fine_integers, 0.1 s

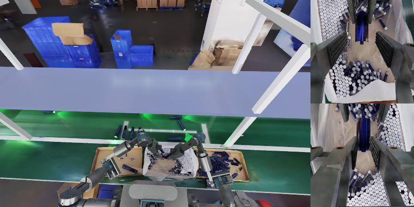R 409 -88 130, 6 42 -91, 99 -13 0, 20. L 415 -39 142, -5 -43 -90, -99 13 -1, 48. Camera -58 -16 1302, 67 4 -74, 4 -100 -1
40878,-8783,12987,-21160,-18605,-4740,2026,41526,-3946,14166,18275,-20950,4239,4831

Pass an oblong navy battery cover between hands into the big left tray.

40867,-8776,12991,-21156,-18606,-4739,0,41592,-4033,13847,18294,-20960,4224,4958
